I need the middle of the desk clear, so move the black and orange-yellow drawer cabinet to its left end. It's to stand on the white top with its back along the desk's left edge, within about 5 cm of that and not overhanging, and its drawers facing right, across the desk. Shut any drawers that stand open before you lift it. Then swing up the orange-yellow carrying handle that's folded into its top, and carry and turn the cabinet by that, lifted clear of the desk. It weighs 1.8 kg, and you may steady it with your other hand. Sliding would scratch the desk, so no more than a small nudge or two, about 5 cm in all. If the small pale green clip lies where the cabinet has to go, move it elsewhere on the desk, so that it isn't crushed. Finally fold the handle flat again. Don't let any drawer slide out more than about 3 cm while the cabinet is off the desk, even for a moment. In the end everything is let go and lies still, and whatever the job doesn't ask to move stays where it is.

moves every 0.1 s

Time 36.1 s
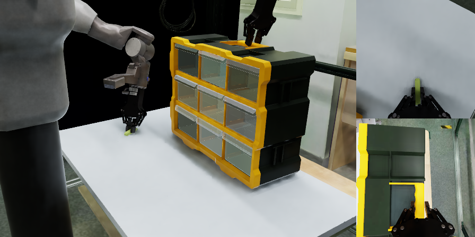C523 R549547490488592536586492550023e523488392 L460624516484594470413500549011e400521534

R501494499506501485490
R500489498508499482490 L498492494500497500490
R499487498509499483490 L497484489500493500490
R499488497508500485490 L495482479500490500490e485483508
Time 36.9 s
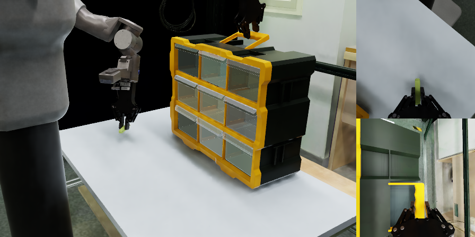C523 R547541490522582552575451545024e527491375 L457616504490594468405500530011e392515537

R498493497506501489490 L490499467499491500490
R498493497506501489490 L489500468499491500490
R497492496506501488490 L489500466500490501490
R498493496506500490490 L489500467500492501490
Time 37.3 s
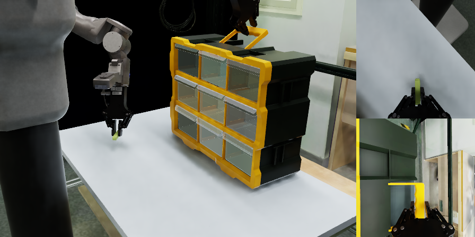C523 R546538489537572559565434539024e527494370 L453615489495594467401500514011e386516536

R497493496506500489490 L489500466499491500490
R497493496507501488490 L489500465499490500490
R497494496506501489490 L488500467499492501490
R496494496506502489490 L489503468499491501490
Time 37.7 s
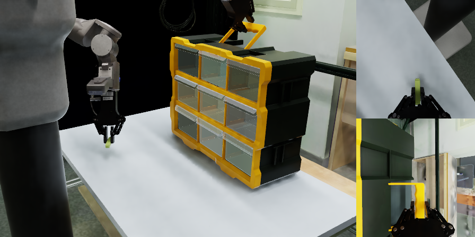C523 R544535488546561564555424533023e527497366 L450615478500594466400500502011e384517535

R496493495507502487490 L489507466500489500490
R496494496506501489490 L490507470499491500490
R496494495506501489490 L491510476499493501490
R495494495507501487490 L494514483500493501490
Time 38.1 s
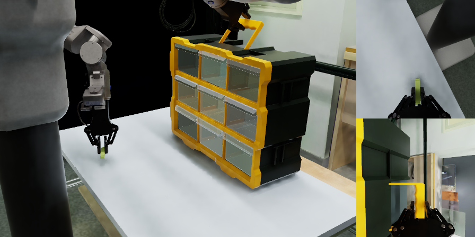C523 R542533487556547568542413525023e526501365 L448618468505594467401501488011e383521533

R496495495506501490490 L494512486499495501490
R495495495507501489490 L495510491499496501490
R493494494508502485490 L497511495500496500490
R493495493509502484490 L498507496500498500522
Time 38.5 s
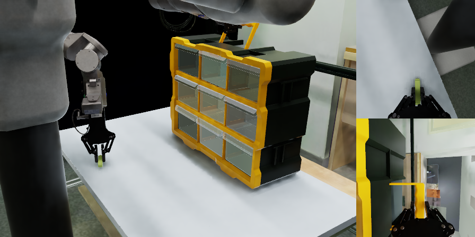C523 R539531485565526571524404514023e524508364 L446623464507594466402501482012e383525532

R494496494508502487490 L498503498500499501522
R495497495506502490490 L500501500500500501518
R495497495505502491490
R495498495506502491490
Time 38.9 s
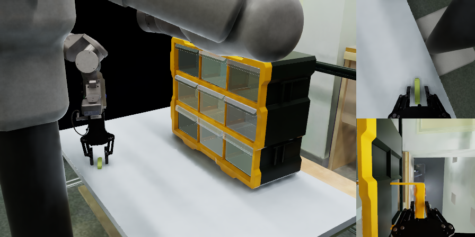C523 R536530483569510572508401506024e521518362 L446623464506594466402500482031e383525532

R495498495507502491490
R497498496505501493490
R499499498503501497490
R501498499
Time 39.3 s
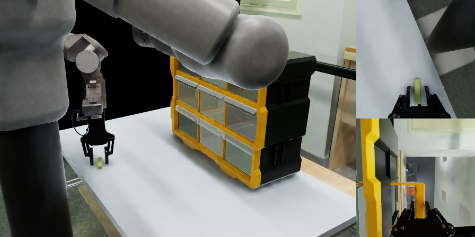C523 R535530482570501572500400501023e517525361 L446623464506594466402500482031e383525532

R502498499
R502498499
R502498499
R502498499
R502498499
R501498499
R501498499
R501499499
R501499499
R501499499
R501498499
R501498499500500500514 L499486505
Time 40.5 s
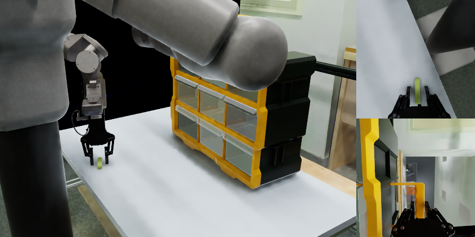C523 R535530482570500571500400500024e517526361 L446622464506594466402499482031e382525532

R501499499500500500513 L498472510
R501499499500500500511 L500474510
L495483519499492496500
Re495508498 L490488528498485494500
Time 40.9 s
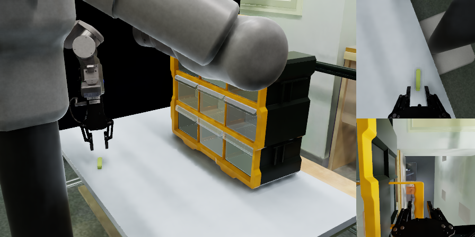C523 R536529482570500571500400500035e517526361 L445614470512593465403503475031e375517534

Re494510497 L488494522499489497500
R504504503 L488493520498489497500
R509503507 L488490525497485495500
R508502505 L489495522499490498500
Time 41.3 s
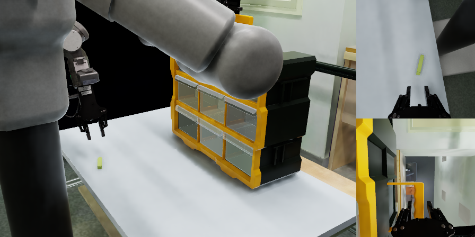C523 R538529483570500571500400500035e516528360 L442611478523591465409507459031e363508533

R502501502e495509500 L489494520498490497500
Re493510499 L489490526497485495500
R499504500 L487495523499489498500
R499503501 L488494520498490497500
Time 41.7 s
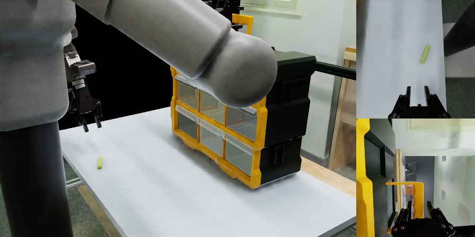C523 R539529483570500571500400500035e514530360 L438607488534588467418511444031e355497530

R499503501 L488490526497485494500
R499502501e494509500 L487496523499489498500
R498502501e492511499 L486496522499489498500
R498504500 L487491526497485495500
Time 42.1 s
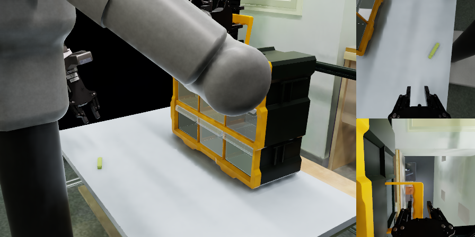C523 R539529483570500571500400500035e513533359 L435603497546584471431514429031e350489527

R498503501 L486496522499489498500
R498502501 L486497522498490498500
R498502501e493510500 L488492526496485495500
R498502501e491512499 L487496523499489498500
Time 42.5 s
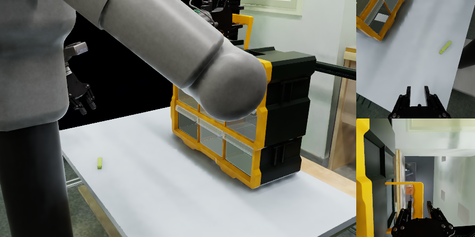C523 R539529483570499571499400500035e512534359 L432601506555580476444514419031e347482524

R498504501 L487496521499490498500e500485497
R499503501 L487491527497485495500e501483496
R499502501 L486496522499489498500
R499502501e492510500 L486496521498489498500
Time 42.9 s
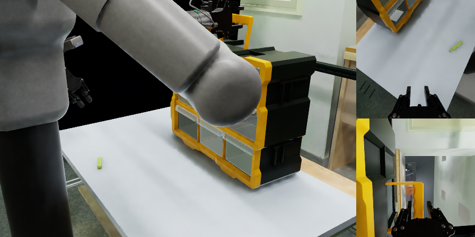C523 R539529483570500571500400500035e510536359 L428597515563576484460514409031e346476523

R498503501e490512499 L487492526497485496500
R498504500 L487496522499490498500
R498503501 L487495520498490497500
R499502501 L486492527497485495500
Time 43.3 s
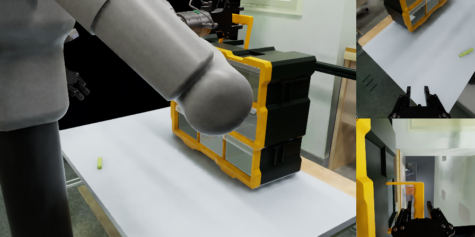C523 R539529483570500571500400500035e508538358 L425594523569571491474513404031e346474522

R499502501e491509500 L487496522499489498500
R499502501e490511500 L488496520498490498500
R498504500 L487491527497485495500
R498503501 L488495521499490498500
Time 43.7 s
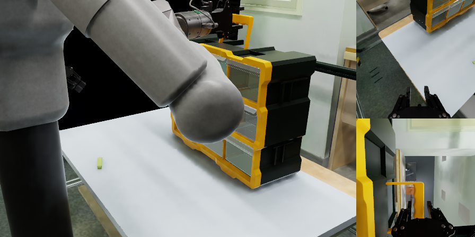C523 R539529483570500571500400500035e505541358 L420591535574567504496510401031e345471520

R498502501 L488495520498490498500
R498502501e492508501 L488491527497485495500
R498502501e490510501 L488495521498489497500
R498504501 L490496517498491498500
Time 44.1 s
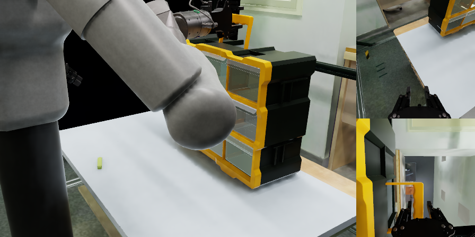C523 R539529483570500571500400500035e503543358 L416588542576563513511507401031e345470519

R499503501 L490494520498489497500
R499502501 L489493521499489497500e504496502
R499502501 L493497510499494498500e504497503
R498502501e492508501 L494499508499496499500
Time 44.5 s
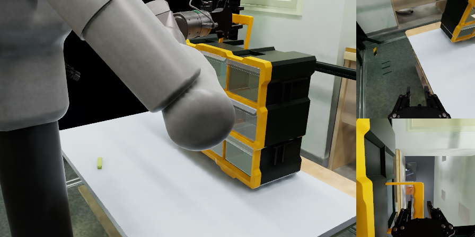C523 R539529483570500571500400500035e503544358 L414586550577560522525504403031e345469520

R498502501e490509501 L494498510499495499500
R499503500 L494498510499495499500
R499502500 L495497508499496499500
L495498506499496499500
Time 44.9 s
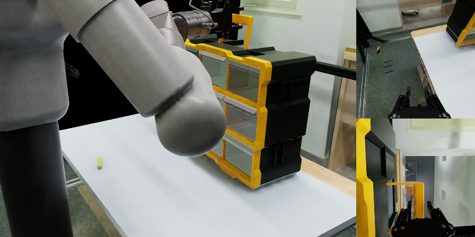C523 R539529483570500571500400500035e500545358 L412584554577559526531502405031e345469519

R499502501 L495498506499496499500
L496499506499497499500
Re493506501 L496498506500497499500
Re492507501 L496499505
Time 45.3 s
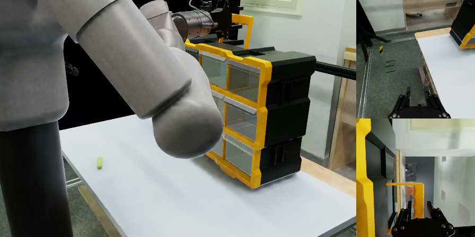C523 R538529484570500572500400500035e500546358 L411584556577557529535500406031e345469519

R499502499 L497500502
hold
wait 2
R500500502
R501501503
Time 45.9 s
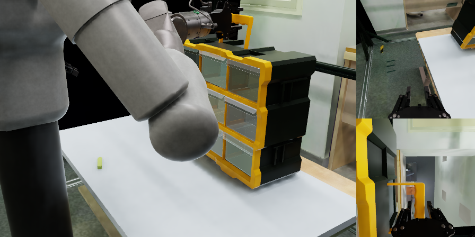C523 R538530484570501571501400500035e498547358 L410584556576557529536500407031e345469519

R501500502500500500465
R501499501500500500465
R501499501500500500477
R500499501500500500477
R500499501500500499477
R500496500501500499490
R500492500502500498490
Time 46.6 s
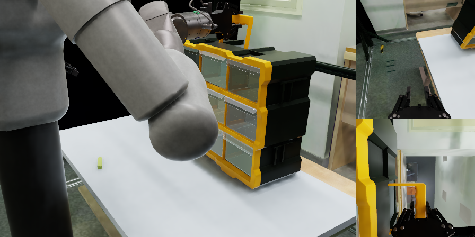C523 R538530484570501571501400500024e498547359 L410584556576558529536500407031e345469519

R500485499503501497490
R500478498505501495490
R500470498505500495490e498502503
R500462498505500495490e500501504
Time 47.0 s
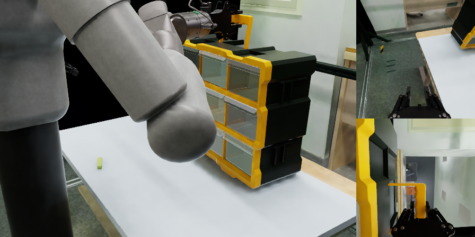C523 R538530484570501571500400501024e498548359 L410584556576558529536500407031e345469519

R500456498506501495490
R499453499506500495490
R495455502506498495490
R494458502506497494490
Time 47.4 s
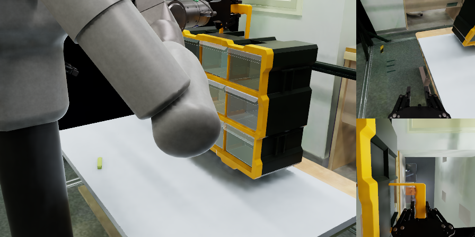C523 R537524484570501572501400501023e499547360 L410584556576558529536500407031e345469519

R491466504506494495490
R488472506505493496490
R483474509505491496490
R480475511505489496490
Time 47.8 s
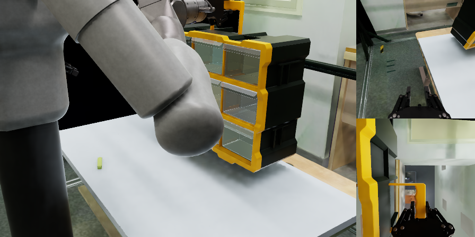C523 R531522488560501580500400501023e500546359 L410584556576558529536500407031e345469519

R476474513506486496490
R474474514506485496490
R472475515506483496490
R470476516506482496490e501499502
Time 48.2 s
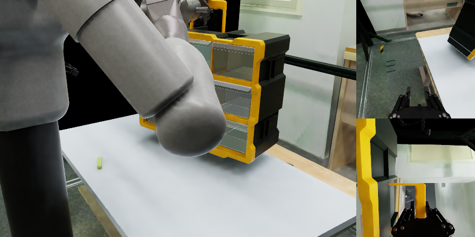C523 R520522494541501591501400501023e500545357 L410584556576558529536500407031e345469519

R485475509506490496490e500501504
R487475510506491498490
R477477515505486498490
R479476512506489498490
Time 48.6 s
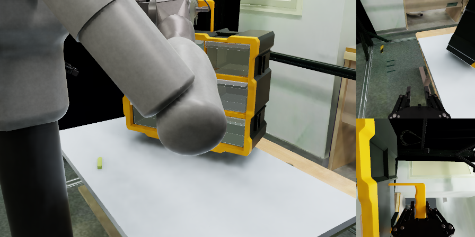C523 R510522500522501598501400501023e501545358 L410584556576558529536500407031e345469519

R479474512507489498490
R474477516506485498490
R481477512505489498490
R478476513506488499490
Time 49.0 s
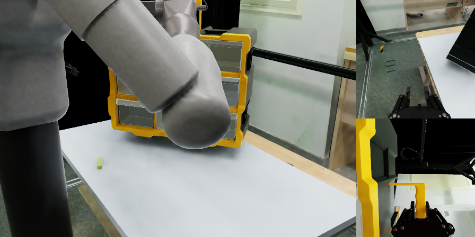C523 R502522505505501600501400501023e503544362 L410584556576558529536500407031e345469519

R473477516506484499490
R479477512506489499490
R478475513506488499490
R473476516506484499490
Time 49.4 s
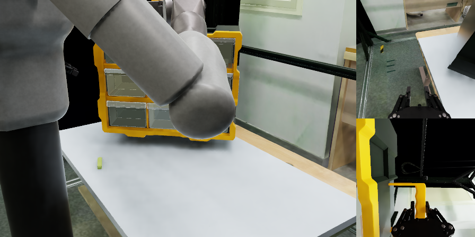C523 R493522511486501599500400501023e505543367 L410584556576558529536500407031e345469519

R480476512506489500490
R477475513506488501490
R472477516505484501490
R479477512505489501490e501498523
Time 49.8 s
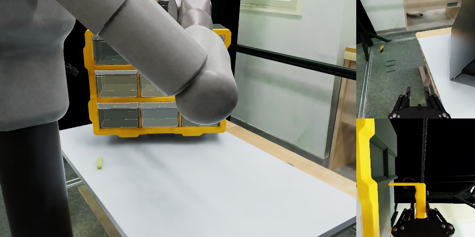C523 R483522516468501595501400501023e507541375 L410584556576558529536500407031e345469519

R477474512506488501490e500497525
R474476516506484501490
R481476513506489502490
R478473513506489503490
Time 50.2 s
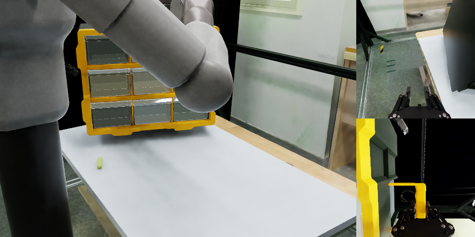C523 R475522521452500588501400500023e506539385 L410584556576558529536500407031e345469519

R473475515505484503490
R468476516505483503490
R471472516506485503490
R477473514505487503490
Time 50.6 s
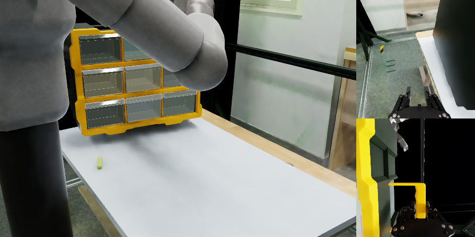C523 R465522526435499576501400500023e506535397 L410584556576558529536500407031e345469519

R480475512504489504490
R484477509505491504490
R486478507505493504490
R490484506504495504490e502486513
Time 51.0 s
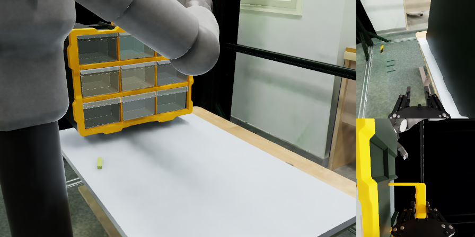C523 R459522529427498568502400500023e504531405 L410584556576558529536500407031e345469519

R493489504504497504490e504487508
R495494502504498503490
R497496501504499503490
R498495501503499503490
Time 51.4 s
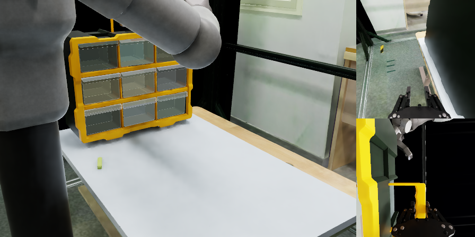C523 R459528530426499568501400500023e504529407 L410584556576558529536500407031e345469519

R496493500503499503490
R495489501503499502490e506491501
R496489501502500502490e507489501
R499492500
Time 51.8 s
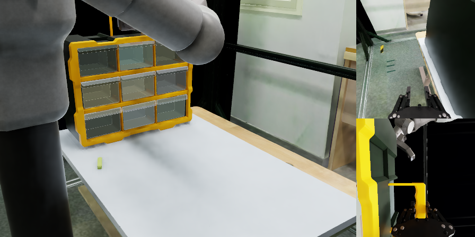C523 R458530530426500567501400500023e505527407 L410584556576558529536500407031e345469519

R500494500501500501490
R499496500501499500490
R499498500500499499490e505491501
R500500500e506490501
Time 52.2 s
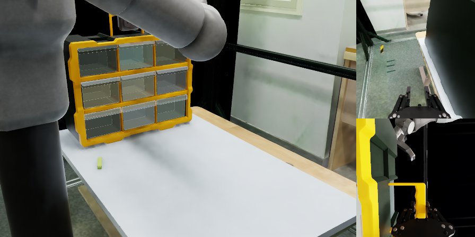C523 R458530530426500567500400500023e506526407 L410584556576558529536500407031e345469519

R500500500500500499520
R500500500500500500520
R499500500500500500517
hold
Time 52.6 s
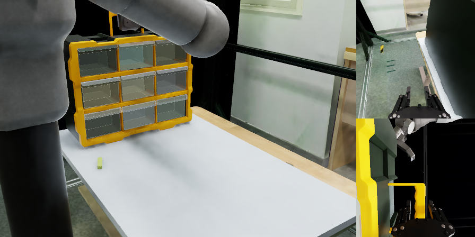C523 R458530530426500567500400500042e507525407 L410584556576558529536500407031e345469519

hold
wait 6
R505499493498502498500
R510499485495505496500
R511494483494506495500
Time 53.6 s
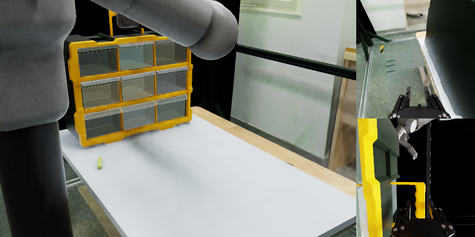C523 R460530527429506570497400506042e510524402 L410584556576558529536500407031e345469519

R509489485493506495500
R503482494494506495500
R500479502495506495500
R490486515496504495500
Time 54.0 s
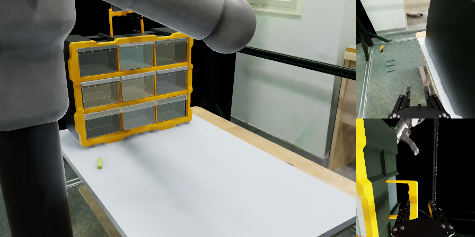C523 R461525526437518575491402516042e515520398 L410584556576558529536500407031e345469519

R484495525496503495500
R480503526495503496500
R483508523495503496500
R485513521495503495500
